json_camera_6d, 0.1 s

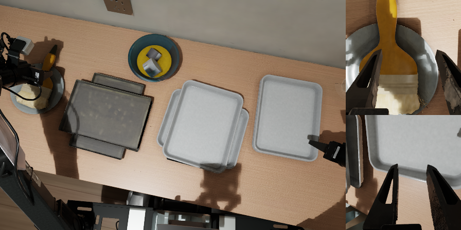R 410 85 749, -44 -26 86, 82 27 50, 28. L -415 -140 820, 15 -28 95, 95 30 -6, 57. Camera 865, 0 -21 -98
{"right": {"position": [0.410, 0.085, 0.749], "rotation": [0.365, -0.926, -0.093, 0.820, 0.272, 0.504], "gripper": 0.028}, "left": {"position": [-0.415, -0.140, 0.820], "rotation": [0.267, -0.914, -0.307, 0.952, 0.300, -0.064], "gripper": 0.057}}

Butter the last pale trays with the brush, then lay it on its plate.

{"right": {"position": [0.410, 0.085, 0.748], "rotation": [0.365, -0.926, -0.093, 0.819, 0.272, 0.505], "gripper": 0.028}, "left": {"position": [-0.434, -0.166, 0.858], "rotation": [0.274, -0.928, -0.251, 0.952, 0.299, -0.068], "gripper": 0.058}}
